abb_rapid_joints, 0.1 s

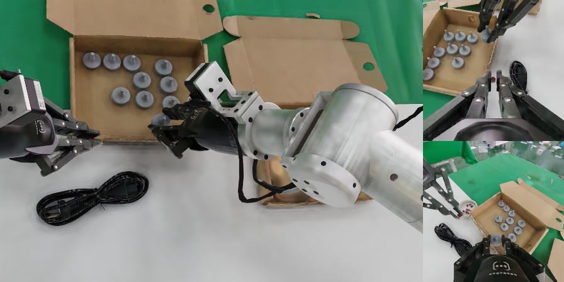R joints 45 14 -149 84 26 -58 98, 415 52 85, 36 35 -86, 71 -70 1, 31. L joints -46 -44 126 -50 -106 71 15, 380 174 119, 14 -70 -70, -98 -19 0, 8. Camera 141 210 865, 28 -28 -92, -11 -96 26
T_ROB_R: MoveAbsJ [45.0,13.8,-148.9,83.9,25.9,-58.1,97.7], vmax, fine, tool0;
T_ROB_R: g_MoveTo 31.4;
T_ROB_L: MoveAbsJ [-45.5,-44.2,126.2,-49.5,-106.2,71.3,15.4], vmax, fine, tool0;
T_ROB_L: g_MoveTo 8.5;

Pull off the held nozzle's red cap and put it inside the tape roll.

T_ROB_R: MoveAbsJ [41.9,4.1,-146.7,78.5,10.1,-61.8,114.7], vmax, fine, tool0;
T_ROB_R: g_MoveTo 0.0;
T_ROB_L: MoveAbsJ [-37.9,-48.5,121.6,-51.0,-110.5,65.8,14.2], vmax, fine, tool0;
T_ROB_L: g_MoveTo 0.0;
